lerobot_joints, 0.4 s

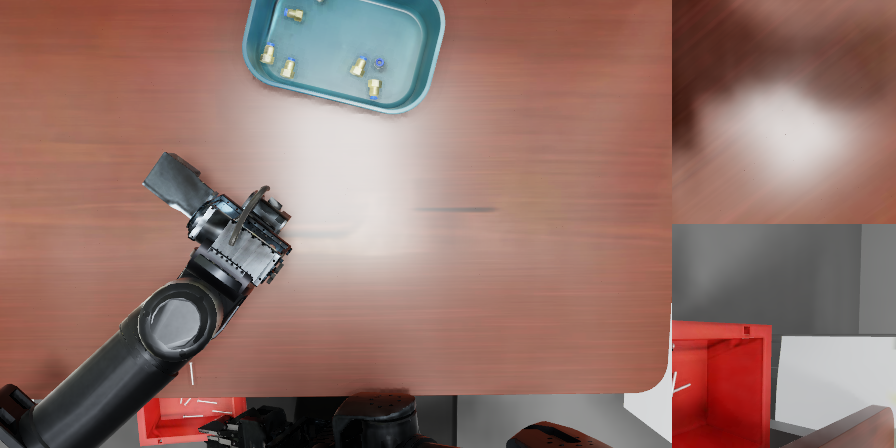R joints 5 -8 91 -54 8 -15 -3, -76 181 -61, -5 87 -49, 100 7 1, 4. L joints 7 23 -43 -105 102 -7 79, 248 86 14, 4 -4 -100, 78 -62 6, 0. Camera 301 -6 855, -7 -1 -100, -1 -100 1
{"right_j1.pos": 4.6, "right_j2.pos": -7.8, "right_j3.pos": 90.9, "right_j4.pos": -53.6, "right_j5.pos": 8.3, "right_j6.pos": -14.6, "right_j7.pos": -3.2, "right_grip.pos": 3, "left_j1.pos": 6.8, "left_j2.pos": 23.5, "left_j3.pos": -42.5, "left_j4.pos": -105.0, "left_j5.pos": 102.5, "left_j6.pos": -6.7, "left_j7.pos": 79.5, "left_grip.pos": 0}

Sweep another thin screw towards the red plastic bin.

{"right_j1.pos": 4.6, "right_j2.pos": -7.8, "right_j3.pos": 90.9, "right_j4.pos": -53.6, "right_j5.pos": 8.3, "right_j6.pos": -14.6, "right_j7.pos": -3.2, "right_grip.pos": 0, "left_j1.pos": 16.6, "left_j2.pos": 30.9, "left_j3.pos": -41.4, "left_j4.pos": -113.6, "left_j5.pos": 102.7, "left_j6.pos": -13.6, "left_j7.pos": 76.3, "left_grip.pos": 0}
